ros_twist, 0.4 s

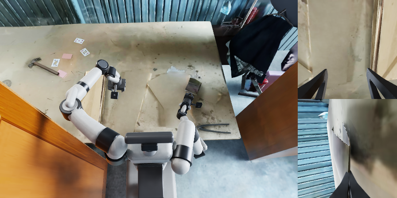R 505 -335 38, 84 -44 -32, -28 14 -95, 0. L 415 194 283, 1 12 -99, 8 99 12, 57. Camera -184 -4 1292, 46 0 -89, -3 -100 -2

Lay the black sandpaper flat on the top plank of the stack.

right_twist: {linear: {x: 0.003, y: 0.008, z: 0.012}, angular: {x: 0.01, y: 0.00, z: 0.00}}
right_gripper: {position: 0.000}
left_twist: {linear: {x: 0.000, y: 0.000, z: 0.000}, angular: {x: 0.00, y: 0.00, z: 0.00}}
left_gripper: {position: 0.056}
